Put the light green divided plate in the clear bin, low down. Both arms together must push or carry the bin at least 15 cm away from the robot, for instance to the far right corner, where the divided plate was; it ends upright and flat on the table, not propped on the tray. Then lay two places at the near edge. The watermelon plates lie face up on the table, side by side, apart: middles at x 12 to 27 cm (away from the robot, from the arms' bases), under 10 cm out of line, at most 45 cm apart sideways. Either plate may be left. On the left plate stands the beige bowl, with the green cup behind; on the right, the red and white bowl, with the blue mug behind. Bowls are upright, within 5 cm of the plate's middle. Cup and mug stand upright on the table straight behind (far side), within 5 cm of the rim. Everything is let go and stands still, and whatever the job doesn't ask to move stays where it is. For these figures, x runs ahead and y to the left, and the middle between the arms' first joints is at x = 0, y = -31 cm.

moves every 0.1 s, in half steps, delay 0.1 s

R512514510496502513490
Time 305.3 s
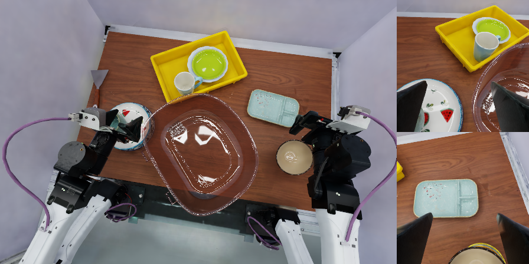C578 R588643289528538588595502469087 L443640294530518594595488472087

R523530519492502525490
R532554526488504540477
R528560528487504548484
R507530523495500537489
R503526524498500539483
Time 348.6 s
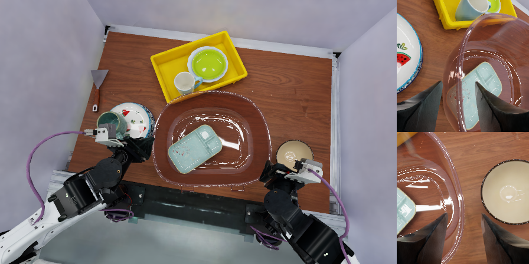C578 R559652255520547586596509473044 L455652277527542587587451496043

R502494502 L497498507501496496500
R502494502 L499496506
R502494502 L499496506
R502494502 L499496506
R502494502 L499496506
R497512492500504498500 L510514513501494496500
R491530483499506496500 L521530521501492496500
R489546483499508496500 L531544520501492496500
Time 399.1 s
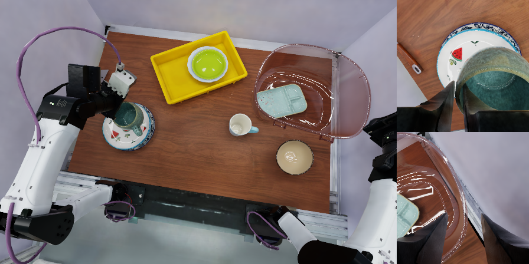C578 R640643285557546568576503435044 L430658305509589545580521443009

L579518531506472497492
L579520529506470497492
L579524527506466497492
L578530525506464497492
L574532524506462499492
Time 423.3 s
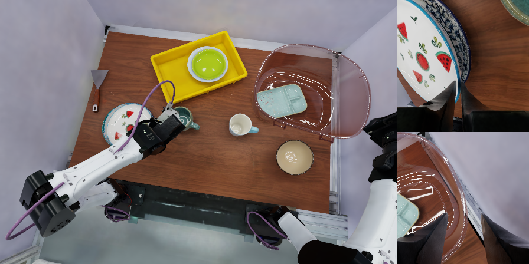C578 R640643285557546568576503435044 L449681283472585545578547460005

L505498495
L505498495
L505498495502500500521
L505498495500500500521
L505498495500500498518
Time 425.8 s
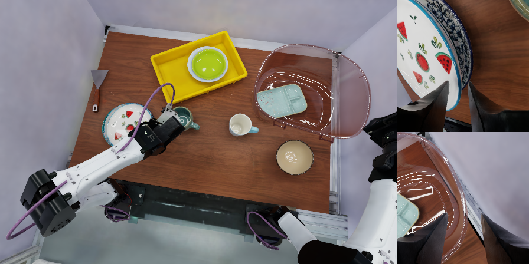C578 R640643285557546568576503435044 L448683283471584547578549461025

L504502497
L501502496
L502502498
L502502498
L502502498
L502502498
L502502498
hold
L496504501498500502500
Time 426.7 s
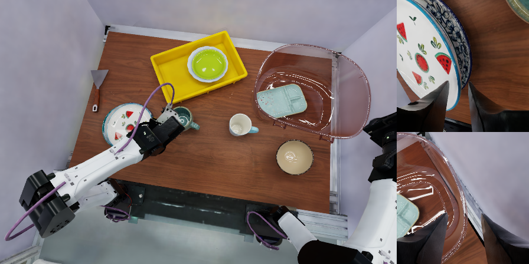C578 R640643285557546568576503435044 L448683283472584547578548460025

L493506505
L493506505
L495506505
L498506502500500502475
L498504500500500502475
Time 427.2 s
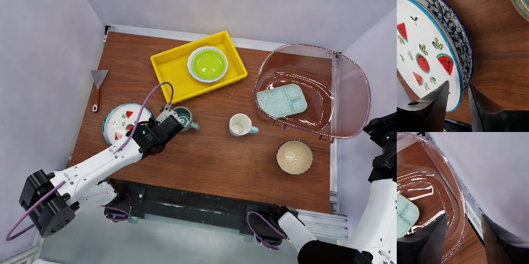C578 R640643285557546568576503435044 L448683284472584546578548460016

L498504500500500502485
L498504500501500504495
L498504500501500504495
L498504500500500502495
L499490504506500511495
L501478506511502521495
L499464508515502532495
L496452511520500542495
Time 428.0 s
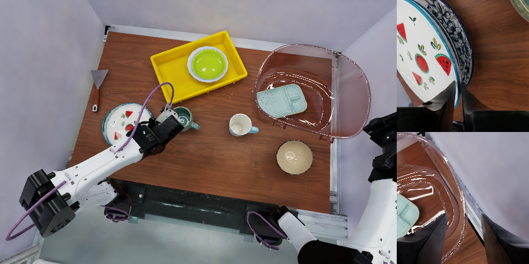C578 R640643285557546568576503435044 L448683284469583547576551460006

L494442513524500543495
L484432516527500549495
L478428517529500548495
L472426518528500551495
L472436518524502543495
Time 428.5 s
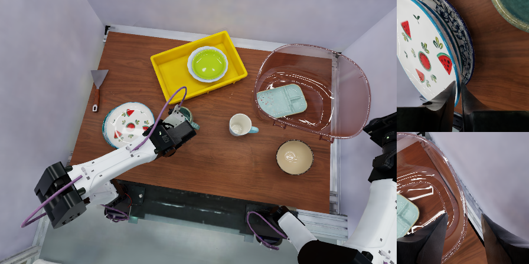C578 R640643285557546568576503435044 L450679283458576550569562463006

L472444518521504535495
L474450518520504529495
L479452519518504528495
L481454519518506526495
L481454519518506526495
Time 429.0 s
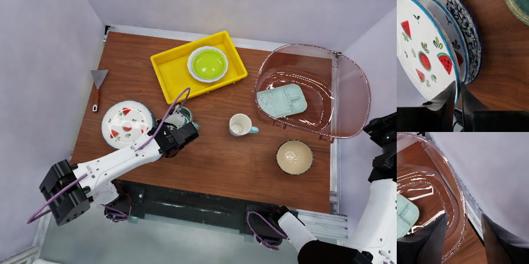C578 R640643285557546568576503435044 L449678283455573551566566464006

L483456519518506526495
L483456519518506526495
L483456519518506526495
L483456519518506526495
L483456519518506526495
L483458519518506524495
L483462519515506522495
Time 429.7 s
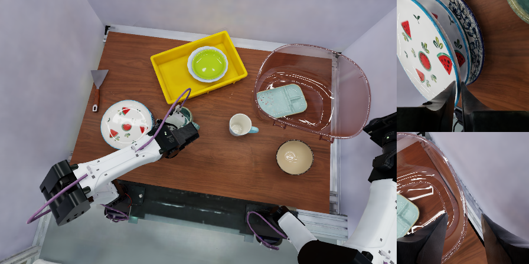C578 R640643285557546568576503435044 L449677283454572552565567465006

L482462517515506522495
L482464517515506522495
L482462517515506522495
L482464517515506522495
L482464517515506522495
L482464517515506522495
L482464517515506522495
L482464517513506522495
L484466516513504520495
L486470516512504516495
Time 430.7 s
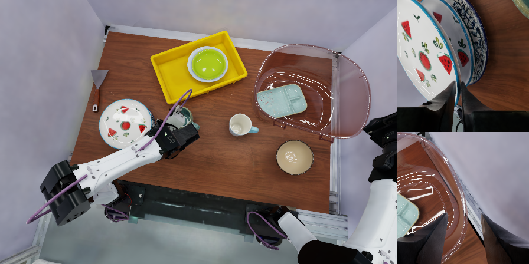C578 R640643285557546568576503435044 L448675284452569554562570465006

L488476516512502514495
L490478514512502512495
L490480514512502512495
L490480516512502512495
L490480516512502512495
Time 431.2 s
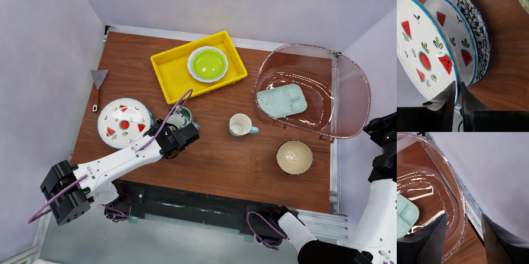C578 R640643285557546568576503435044 L448675284451569554562571466006

L498476498510514513495
L504470483508528513495
L521466467506542513495
L530464457506550511495
L540462458505552509495
L542466457505552509495
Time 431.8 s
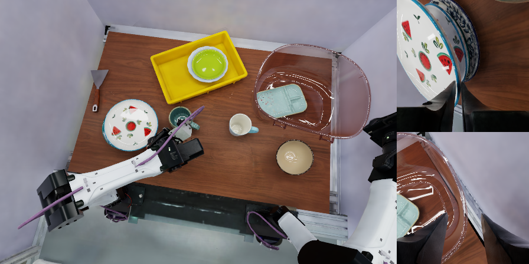C578 R640643285557546568576503435044 L456672276465569563552570452006

L549470459505550507495
L553470460507548503495
L541474474506536501495
L549470477507534495495
L559466475507534491495
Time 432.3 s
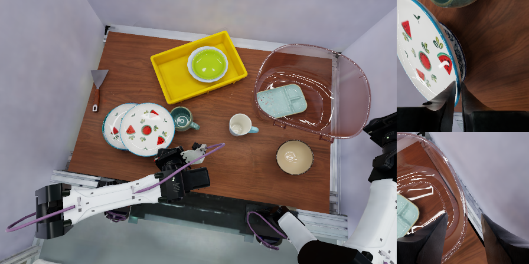C578 R640643285557546568576503435044 L466670266483569570536571439006

L565464474508534487495
L576470467506538487495
L579480462505538491495
L568486466503534493495
L575490461503536493495
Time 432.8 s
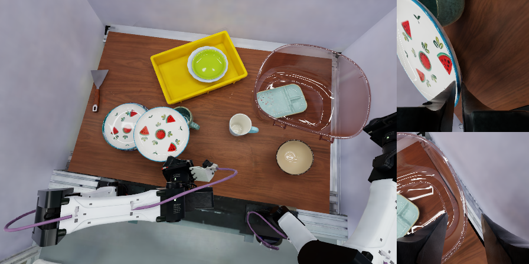C578 R640643285557546568576503435044 L477667258501570572522570432006

L578498456501538494495
L573498461503534495495
L578506456501538494495
L580514454501542494495
L584522451501548494495
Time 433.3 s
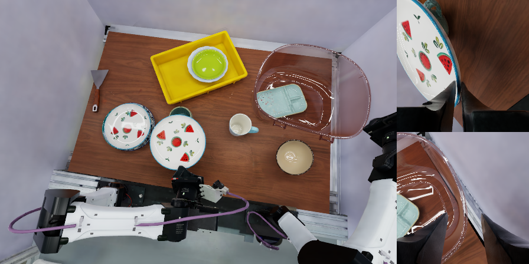C578 R640643285557546568576503435044 L487669249516571569506569428006

L586528449501554494495
L584534451501554494495
L586534455501556492495
L591530456500556488495
L596526454500558486495
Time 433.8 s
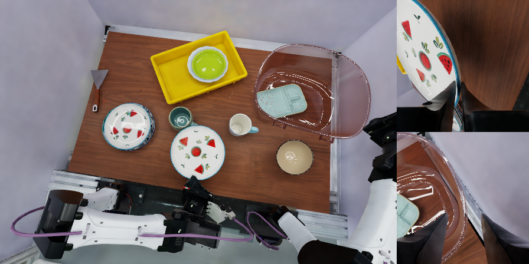C578 R640643285557546568576503435044 L497675240535572559482567428006

L598524453499558482495
L602524453499558480495
L605528456499558478495
L608532462499558476495
L605536469496552472495
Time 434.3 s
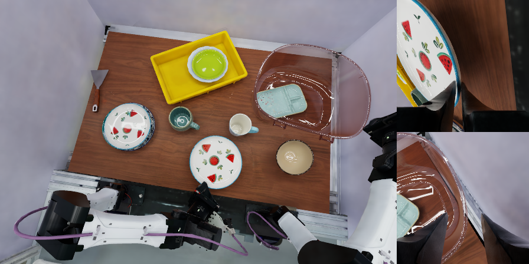C578 R640643285557546568576503435044 L507685233550574544458566437006

L600538477496546470495
L587528487495532468495
L579518499495520466495
L569496502495512466495
L561490499493508469495
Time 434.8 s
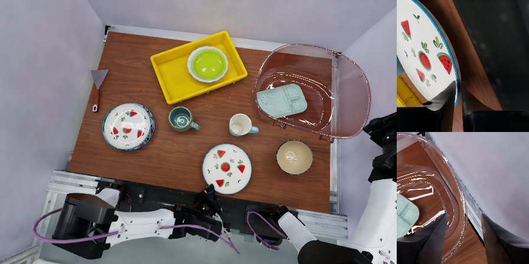C578 R640643285557546568576503435044 L513696231558574534449566445006

L531510489490510485495
L508534485486510498495
L504532485486510500517
L504532485486510500517
L506528485486510498515
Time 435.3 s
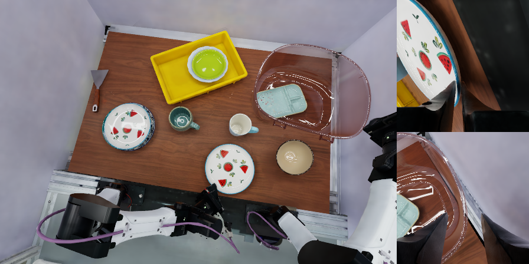C578 R640643285557546568576503435044 L514697231560573533448566446020

L508524487485508496500
L506524487485506496500
L506524487485506496500
L506522489485506496500
L496494474487504494500
L486464460489504494500
L489420455486504490500
L499376454486502486500
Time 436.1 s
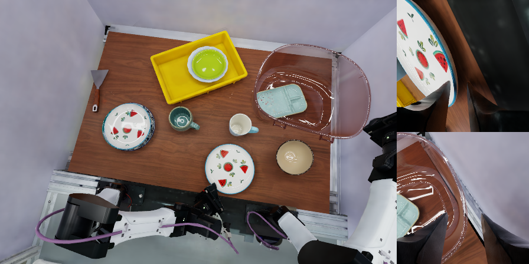C578 R640643285557546568576503435044 L511695229558575533446565447021

L508370469486502488500
L506386483491500493500
L495442491492502501500
L491484491493502505500
L496502486490502501500
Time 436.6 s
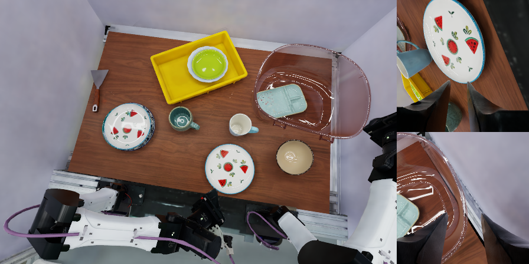C578 R640643285557546568576503435044 L511676228559573533447567448021

L508498485489502496500
L515494482486502490500
L519492481486502488500
L521492479486502488500
L521492479486502488500
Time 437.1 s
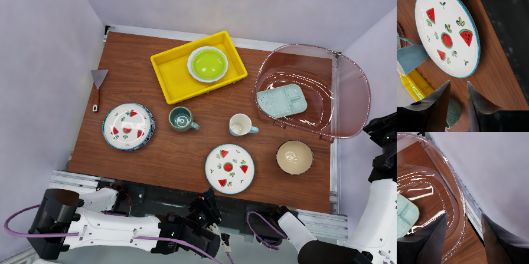C578 R640643285557546568576503435044 L509677228557575534444565448021

L521492479486502488500
L521492479486502486500
L523490478486502486500
L523492480486502488500
L523490480486502488500
L523490480486504488500
L523490480486504488500
L521492481486504488500
L521492481486504488500
L521492481486504488500
L521492481486504488500
L521492481486504488500
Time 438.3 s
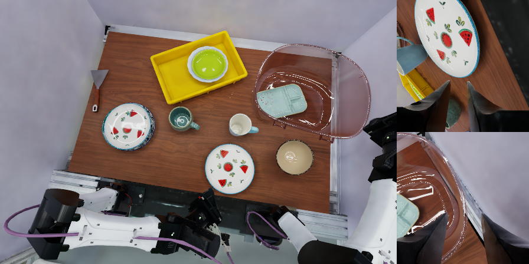C578 R640643285557546568576503435044 L509677228557575533445565448021

L520492483488502488500
L516492488490500489500
L509492493495500493500
L505494495
L504494497
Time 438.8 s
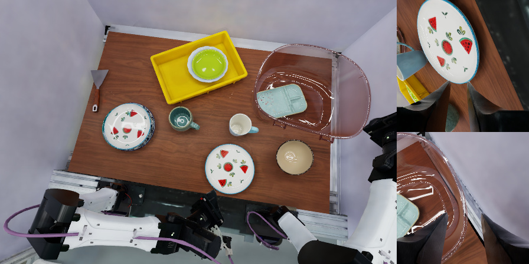C578 R640643285557546568576503435044 L512676226560574530447565446021

L504496497
L480506515496490501500
L457516535496478503500
L446520542495474505500
L425522555495464509500
L413520567495456509500
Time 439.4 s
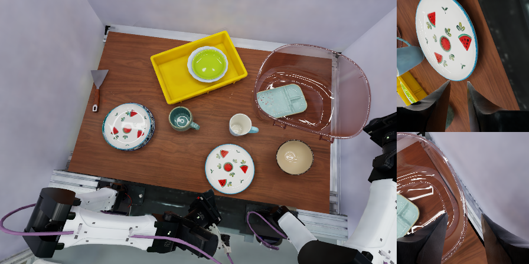C578 R640643285557546568576503435044 L508676228559575531452563439021

L424518560497462508500
L416518561497458508500
L414518563497456508500
L421520556497460510500
L412520561497458510500
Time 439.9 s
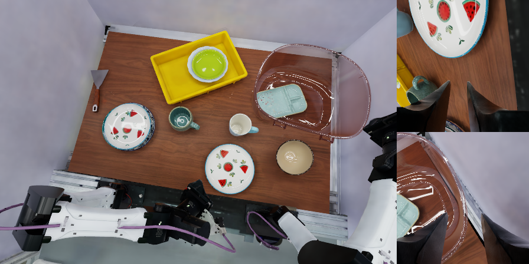C578 R640643285557546568576503435044 L497676237551576539468560426021

L408520564497456510500
L413522557500460512500
L408520562500458512500
L406522560498458512500
L409524558500460512500
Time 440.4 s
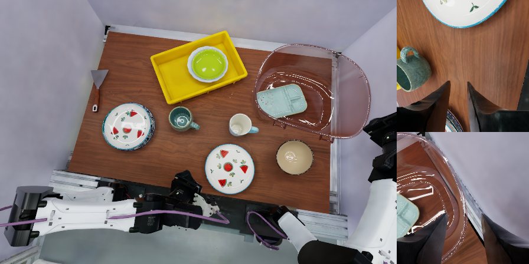C578 R640643285557546568576503435044 L487677246542578546486556418021

L403524559497458510500
L403524555496456511500
L414524545496464513500
L411522543492460511500
L408522538490458512500
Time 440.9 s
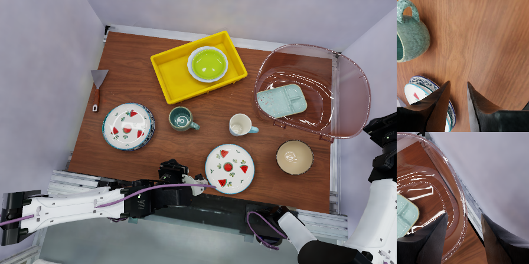C578 R640643285557546568576503435044 L475677256531579553507553416021

L401514543487452510500
L401504545489448508500
L408496536489448506500
L418488530489450506500
L419486526489448506500
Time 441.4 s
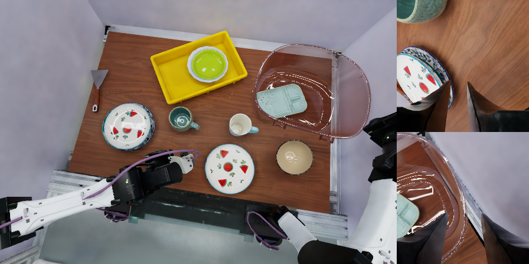C578 R640643285557546568576503435044 L460676265514582556534548420021

L421486524488448504500
L420500522489452506500
L426512517489460508500
L437518513491468507500
L453518507493478507500
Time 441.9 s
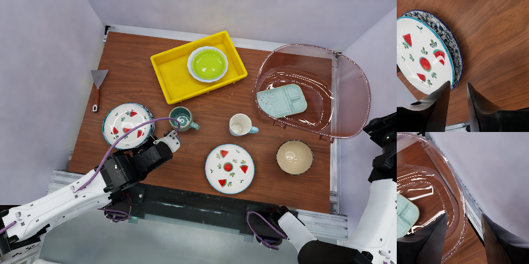C578 R640643285557546568576503435044 L449674272500584555557545431021

L462524504493486507500
L468528503493492507500
L470532500493494509500
L474534502495496509500
L478532503495498509500
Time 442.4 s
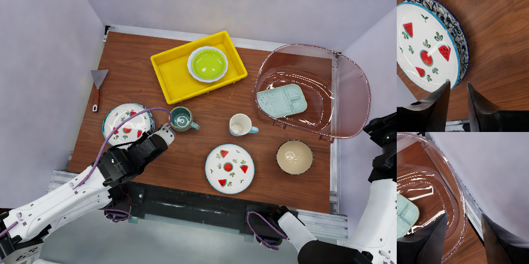C578 R640643285557546568576503435044 L446676273496584553562544435021

L477532505495500509500
L477530505495500509500
L480528503495502509500
L484522498495502509500
L486518498495502509500
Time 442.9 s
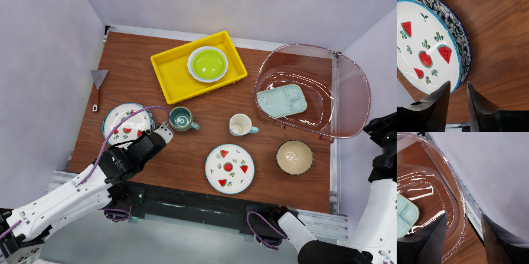C578 R640643285557546568576503435044 L445678275496584554563544436021

L483518496495502509500
L483518496493502509500
L483518494493502509500
L483518494494502511500
L483518494496502511500
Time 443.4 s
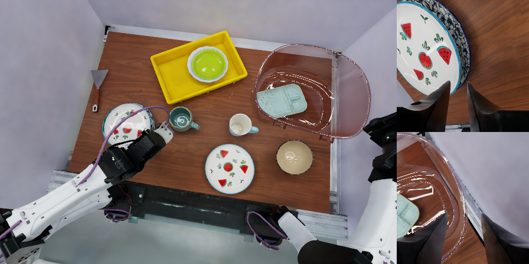C578 R640643285557546568576503435044 L445678275496584554564544436021

L483518494496502511500
L483518494496502511500
L483518494496502511500
L481518495496502511500
L483516496495502509500
L488510498497500507500
L492506501497500507500
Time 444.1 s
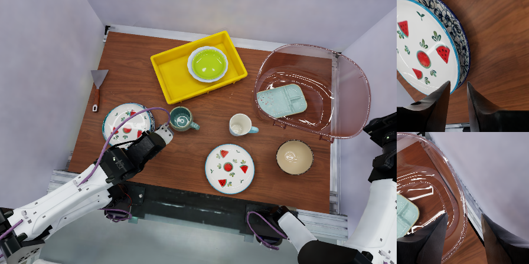C578 R640643285557546568576503435044 L444679274495585553562544435021

L492506499
L492506499
L492504499
L492504499
L492504499
L492504499
L492504499
L492504499
L494504499
L494502499
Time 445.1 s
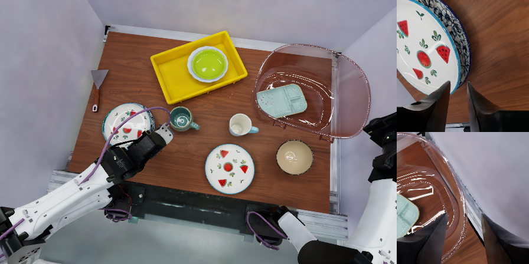C578 R640643285557546568576503435044 L443680274494585552561544435021

L496500499
L496500499
L496500499
L493512505
L489520508
L487528510
L493522509
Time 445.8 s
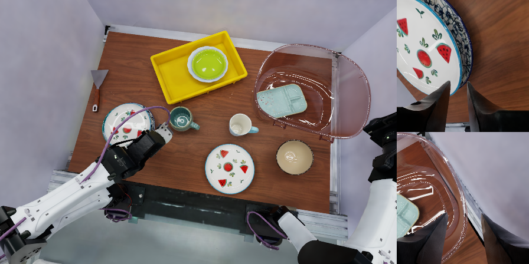C578 R640643285557546568576503435044 L441682275491586551561545435021

L501518510
L506516511
L503520510
L503522510
L503520510
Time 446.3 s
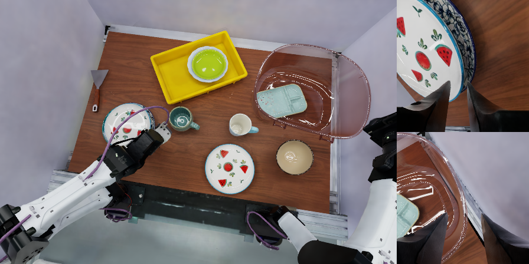C578 R640643285557546568576503435044 L439685276490585551561546435021

L507516507
L509510505
L508506503
L508506503
L506506501
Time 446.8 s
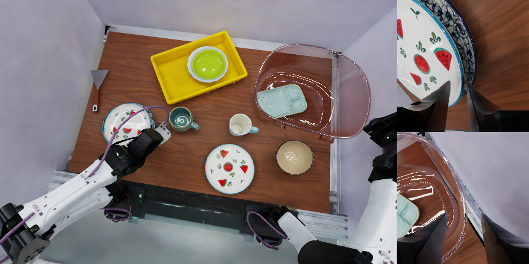C578 R640643285557546568576503435044 L439687277491585552560546435021

L506506499
L506506499
L506506499
L506504499
L506504499
L506506499
L506504499
L506504499
L506504499
L506504499
L506504499
L506504499
L504504499
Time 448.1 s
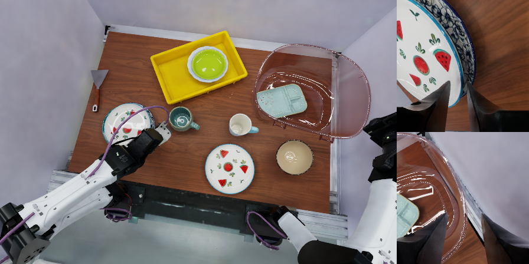C578 R640643285557546568576503435044 L440687277492585552561545435021

hold
hold
hold
hold
L500502500500498500479
L500500500500498500478
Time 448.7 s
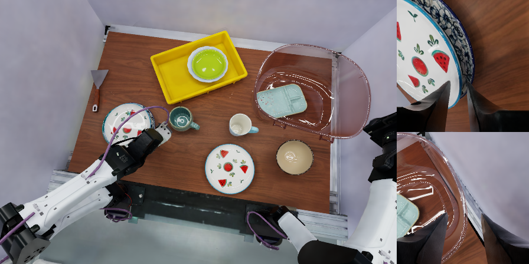C578 R640643285557546568576503435044 L440687277492585551561545434014

L505472503506498501487
L505442507512496500500
L514436498514496500500
L521430491516494500500
L521454489516494502496
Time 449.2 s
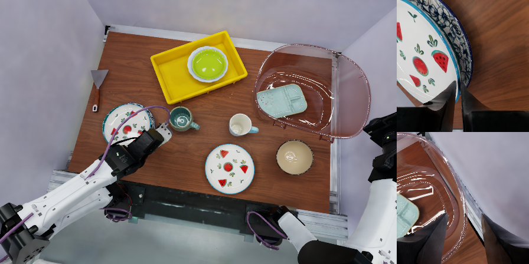C578 R640643285557546568576503435044 L442685275493586550560544433005

L509472495515492504496
L500486502515492506496
L499492506513492506496
L499498504511492506496
L497496505511492504496
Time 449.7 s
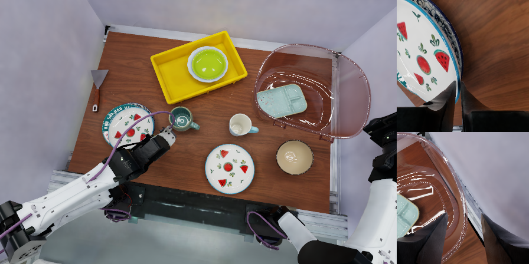C578 R640643285557546568576503435044 L444684273492585552560546434005

L497494505510494503496
L497494505508494503521
L497494505508494503521
L496492503508494501518
L498494502506496501500
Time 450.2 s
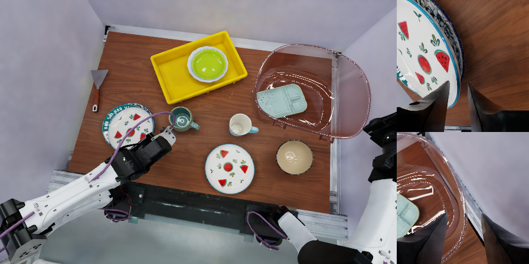C578 R640643285557546568576503435044 L444684273490584553560547436025

L498494502506496501500
L498494502506498501500
L498494502506498501500
L497498505
L493502507
L491506509504498501500
L490506512
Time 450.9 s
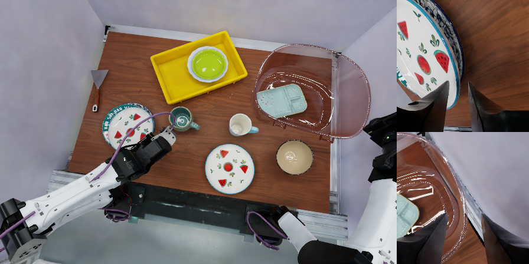C578 R640643285557546568576503435044 L444686273491584553560548436025

L494502511
L495498509
L499496504
L497496505
L496496503
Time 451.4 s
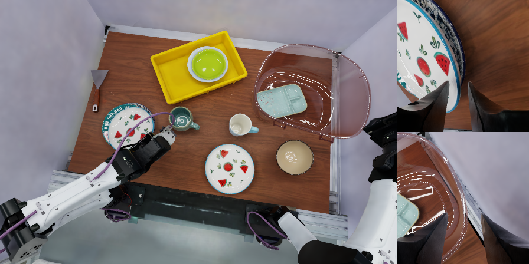C578 R640643285557546568576503435044 L444686275491583554560548436025

L496496503
L496496503
L496496503
L496496503
L496496503
L496496503
L496496503
L496496503
L496496503
L496498503
L496498503
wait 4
L500498500500500500476
L500498500500500500476
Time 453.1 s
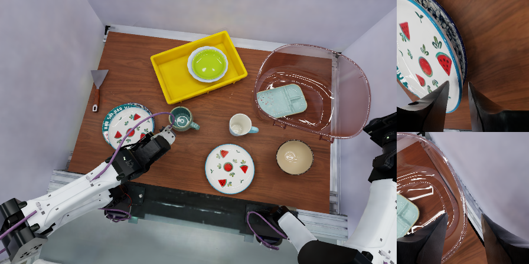C578 R640643285557546568576503435044 L443686275490583555560549437016

L501486504507498507485
L501472508516498514495
L499458510524498523495
L500446512530496528495
L502436516534494527495
